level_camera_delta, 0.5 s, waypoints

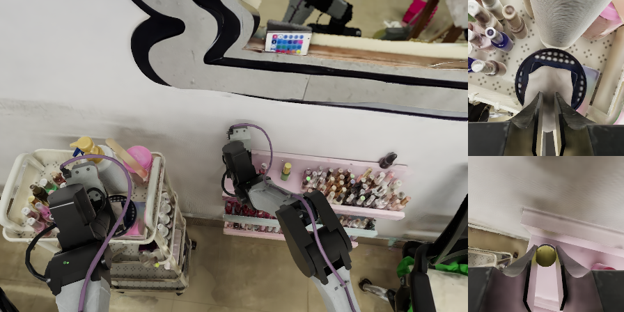R 20 919 510, -10 55 83, 99 0 13, 20. L -274 719 264, -22 65 72, 95 -1 30, 13. Camera 988, 1 87 50, 100 -2 0

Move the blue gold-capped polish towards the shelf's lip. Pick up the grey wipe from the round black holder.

R530408412499492500488 L580412505505512502487
